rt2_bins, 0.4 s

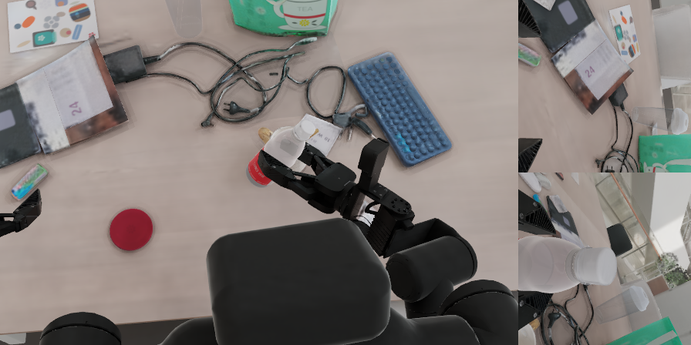R 385 -29 203, 68 71 -20, 56 -68 -47, 61. L 370 444 177, 76 -31 -57, -36 -93 3, 108. Camera 19 29 1079, 35 -3 -94, -8 -100 0

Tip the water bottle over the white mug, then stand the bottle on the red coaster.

0 140 138 136 202 149 131 208 128 128 128 128 128 128 0
